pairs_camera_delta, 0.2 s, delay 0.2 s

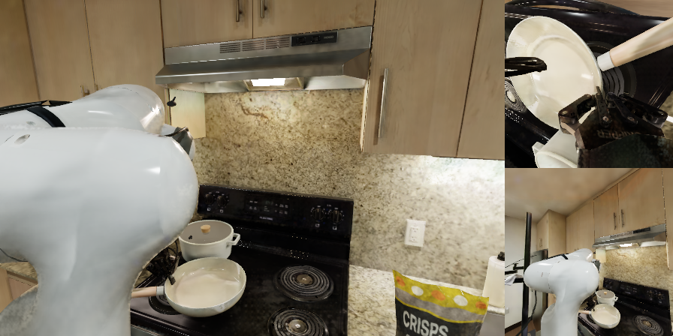R -302 418 955, 35 93 14, -92 31 22, 9. Camera 640, 0 -98 -21

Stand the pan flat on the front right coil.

position x=+12 y=-33 z=-26 rotation rx=+0.1 ry=-0.2 rz=+0.5 grip=-9
